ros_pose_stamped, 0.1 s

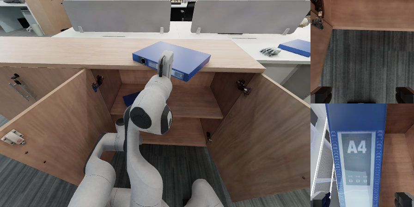R 401 0 905, 95 -32 -1, 0 2 -100, 78. L 323 250 334, -2 -1 -100, 2 -100 0, 78. Camera -59 38 1168, 70 4 -71, 5 -100 0
right_pose: {position: {x: 0.4009, y: 0.0001, z: 0.9051}, orientation: {x: -0.410, y: 0.580, z: -0.568, w: 0.415}}
right_gripper: {position: 0.0780}
left_pose: {position: {x: 0.3234, y: 0.2499, z: 0.3338}, orientation: {x: 1.000, y: 0.010, z: -0.011, w: 0.003}}
left_gripper: {position: 0.0780}

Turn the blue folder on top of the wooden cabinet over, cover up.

right_pose: {position: {x: 0.4116, y: 0.0023, z: 0.9118}, orientation: {x: -0.424, y: 0.568, z: -0.566, w: 0.420}}
